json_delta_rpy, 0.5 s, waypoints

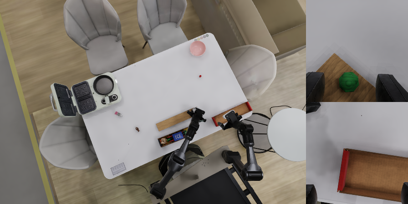R 254 -349 162, 37 7 -93, 17 -99 0, 75. L 389 -231 30, 39 -53 -75, -80 -59 0, 41. Camera 401 135 1497, 13 -5 -99, -42 -91 -1

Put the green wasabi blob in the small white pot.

{"right": {"position": {"x": -0.1, "y": 0.1, "z": -0.2}, "grip": 0.91}, "left": {"position": {"x": 1.9, "y": -0.2, "z": 0.7}, "rotation": {"roll": -0.3, "pitch": -0.1, "yaw": 0.5}, "grip": 0.43}}
